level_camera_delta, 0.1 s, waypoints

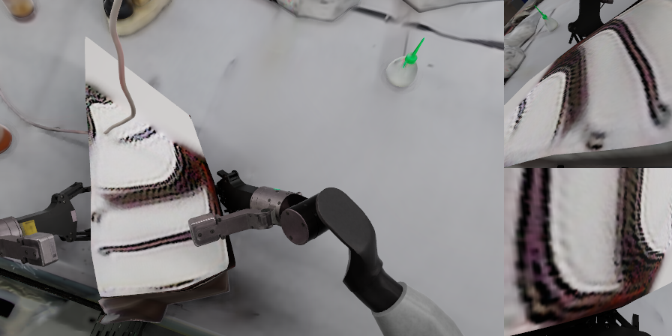R -13 791 274, -59 70 40, -20 -61 76, 0. L -252 787 226, 68 56 47, 17 51 -84, 71. Camera 875, 7 92 38, 100 -7 0

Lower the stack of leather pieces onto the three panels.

R466510489501495506500 L508512500502503494499
